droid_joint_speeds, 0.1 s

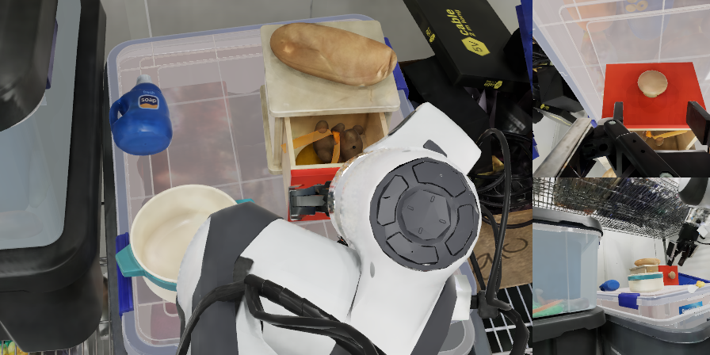R joints -9 -3 -2 -129 19 164 -25, 648 -125 352, 63 -2 -78, 4 100 0, 58. Camera 147 4 1030, 62 -5 -79, -8 -100 0

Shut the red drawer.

[0.02, 0.36, 0.02, 0.29, 0.01, 0.09, 0.04, 0.32]
